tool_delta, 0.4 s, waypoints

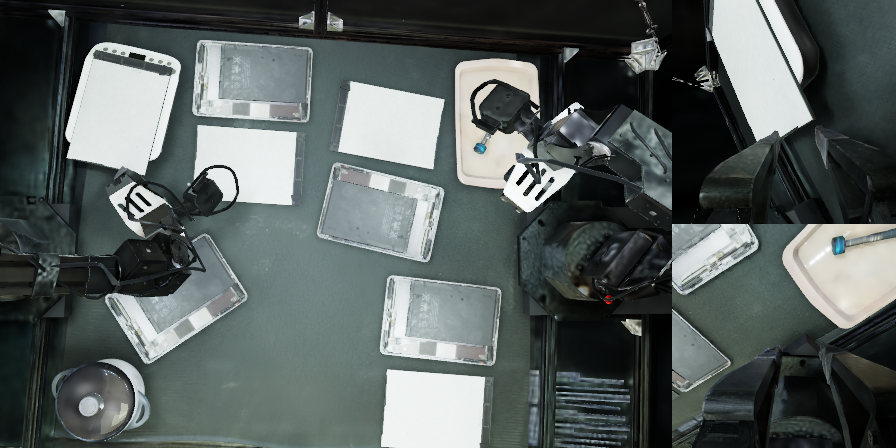R 307 676 119, 1 100 0, 65 0 76, 26. L -295 797 130, -44 55 71, 30 84 -46, 26. Camera 840, 6 100 7, 100 -6 0

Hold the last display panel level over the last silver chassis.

R500499501500500501501 L496494517500499501501
